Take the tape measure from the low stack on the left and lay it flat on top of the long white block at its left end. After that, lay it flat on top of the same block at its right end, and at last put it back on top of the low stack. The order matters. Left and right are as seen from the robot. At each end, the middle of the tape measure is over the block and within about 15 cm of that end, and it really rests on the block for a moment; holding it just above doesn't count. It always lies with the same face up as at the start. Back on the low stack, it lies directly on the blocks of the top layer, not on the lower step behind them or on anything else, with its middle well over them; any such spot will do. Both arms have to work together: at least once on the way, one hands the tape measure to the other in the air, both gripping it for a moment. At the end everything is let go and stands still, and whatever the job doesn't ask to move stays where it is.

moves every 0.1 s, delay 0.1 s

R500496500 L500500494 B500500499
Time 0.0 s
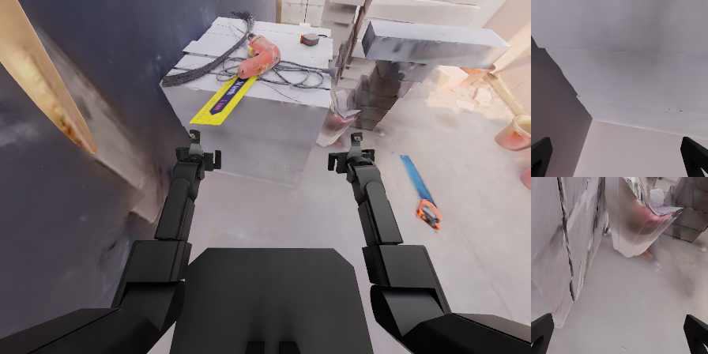C560 R576627350510551585598482499100e581605232 L442627352494551586599513499099e433606233

R499492501 L499500489501500500500
R498480502501500501500 L499502474503499499500
R498471503502500502500 L499505460503498498500
R497458504504499503500 L499499445503499497500
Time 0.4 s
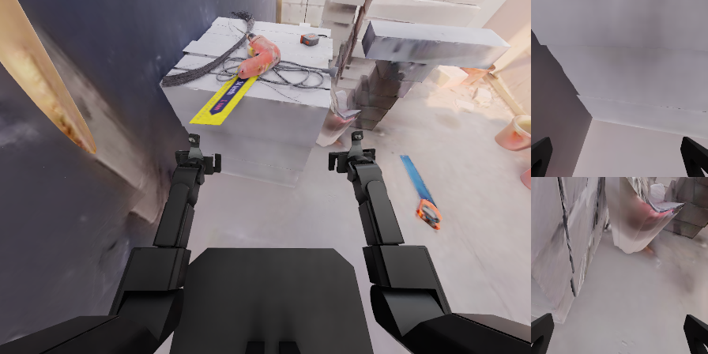C560 R575624349510553584599483499100e581605232 L442628347494550587599512500099e433606228

R497450505503499503500 L499487440506499496500
R497437507505500502500 L500457459507500497500
R498430509506500502500 L501435480506501498500
R497429507506499503500 L501411502511502498500
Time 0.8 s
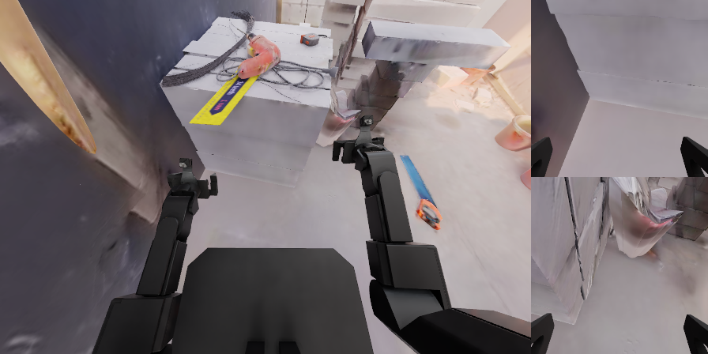C560 R573606349507555583599489499100e581605236 L443620327497548588600506500099e432605209

R499430506505499503500 L500410504510503499500
R500431505505500503500 L497412505510503500500
R500430506506500502500 L498411505511503500500
R499432505506500502500 L499413503510502500500
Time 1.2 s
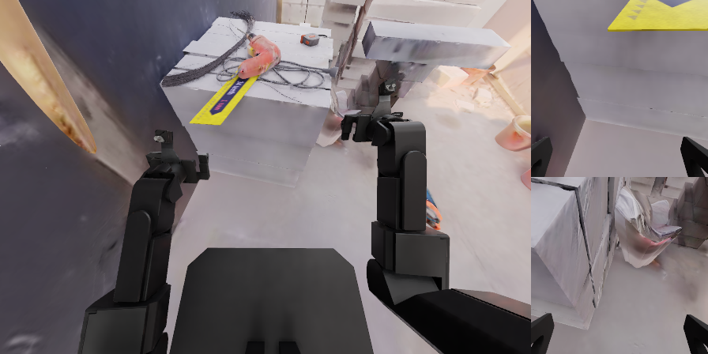C560 R571583350503554584600494500100e581602247 L445592327503543590600502496099e429605216

R499434504505500503500 L500413502509502499500
R500441504504500503500 L500416502510502499500
R500446504505501502500 L498420501510502500500
R500458503504500501500 L498436499508501499500
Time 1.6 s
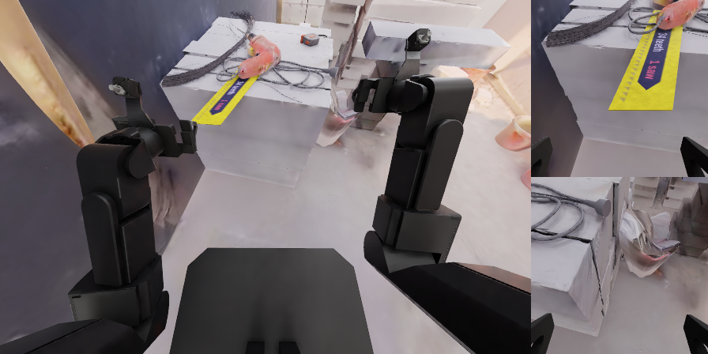C560 R570565351501553585600498500100e581598258 L446567328508539592600500492099e426604230

R499466502503500501500e510485521 L497444500508500500500
R500476502e512488514 L499463499505501500500
R501482501502499498500 L498472499505500500500
R501490501 L497485498503499500500e489493507
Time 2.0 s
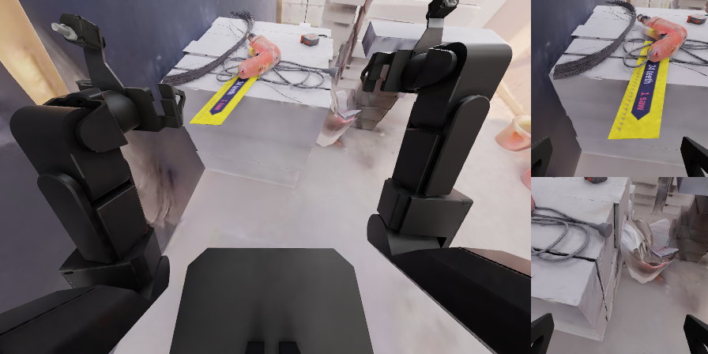C560 R570554352500552585600501499100e583594265 L446551328510534594599499490099e423601244

R501493501 L497490498503499501500e489495502
R501494501 L499493498502501503500
R501494501 L501494498
R501493501 L501494498
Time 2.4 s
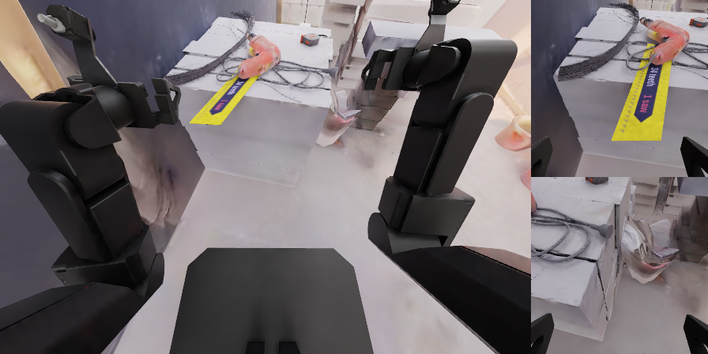C560 R569554352500552586600501500100e584593266 L445550328509534594600499491099e421600245

R501495501 L500494498
R500497500 L500495499
L500496500
L500497500
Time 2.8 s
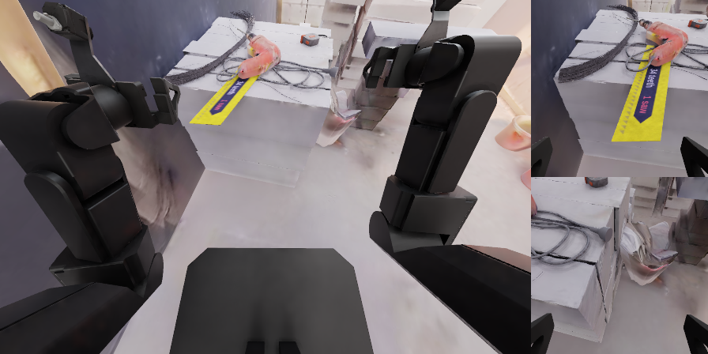C560 R570553352500551586600500500100e584593267 L445549328509532594600499491099e421600245

hold
hold
R500493500e499493500 L500493500e501493499
R500486500e499486500 L500486500e501486499
